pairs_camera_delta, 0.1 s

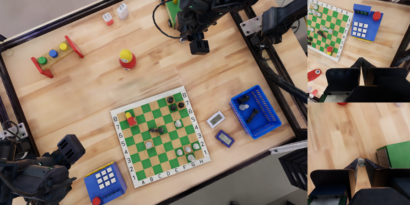R 108 -235 701, -42 16 89, -14 -98 11, 16. L -232 166 546, 26 13 96, -73 67 10, 0. Camera 704, 0 -11 -99

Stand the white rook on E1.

R: position x=+0 y=+0 z=-1 rotation rx=+0.1 ry=-0.1 rz=-0.2 grip=-13 | L: position x=+0 y=+0 z=+0 rotation rx=+0.0 ry=+0.1 rz=+0.1
